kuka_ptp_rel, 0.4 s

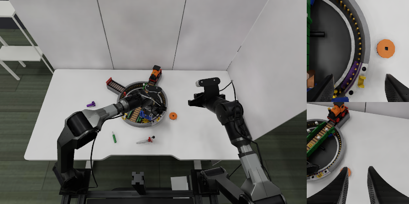R joints 12 62 -62 0 51 0, 295 -241 316, 69 17 -70, 23 -97 -1, 23. L joints -50 117 -93 4 46 -33, 331 -68 126, 28 -30 -91, -35 -92 20, 60. Camera -106 -36 939, 51 -2 -86, 1 -100 3

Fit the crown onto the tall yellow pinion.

R: PTP_REL {A1 -0.17, A2 -0.03, A3 -0.06, A4 0.15, A5 0.08, A6 -0.19}
R: GRIP(23.2)
L: PTP_REL {A1 -4.88, A2 8.50, A3 -8.12, A4 8.31, A5 0.30, A6 -5.57}
